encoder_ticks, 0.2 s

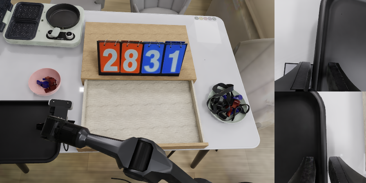R joints 68 137 -123 -21 67 78, 271 183 67, 36 12 -93, -4 -99 -14, 15. L joints 54 110 -64 -34 53 71, 272 519 53, 34 -21 -92, 3 -97 23, 17. Camera -9 -8 869, 47 -11 -88, -6 -99 10
2819,3609,647,1807,2806,2938,15,2661,3300,1323,1665,2652,2854,17

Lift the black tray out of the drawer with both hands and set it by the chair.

2824,3627,621,1787,2780,2950,0,2671,3349,1320,1616,2626,2939,0
